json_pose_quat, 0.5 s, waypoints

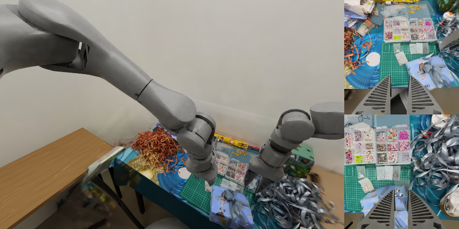R 233 -309 119, 5 5 -100, -52 -85 -7, 34. L 237 -105 159, 27 -21 -94, -56 -83 3, 45. Base. Camera -118 25 675, 86 0 -51, 0 -100 0
{"right": {"position": [0.233, -0.309, 0.119], "rotation": [0.034, -0.961, 0.273, -0.019], "gripper": 0.034}, "left": {"position": [0.237, -0.105, 0.159], "rotation": [0.064, 0.942, -0.287, 0.163], "gripper": 0.045}, "base": [0.000, 0.000, 0.000]}

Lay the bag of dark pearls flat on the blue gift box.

{"right": {"position": [0.209, -0.271, 0.118], "rotation": [0.032, -0.983, 0.178, -0.014], "gripper": 0.029}, "left": {"position": [0.285, -0.060, 0.168], "rotation": [0.092, 0.904, -0.360, 0.210], "gripper": 0.046}, "base": [0.000, 0.000, 0.001]}
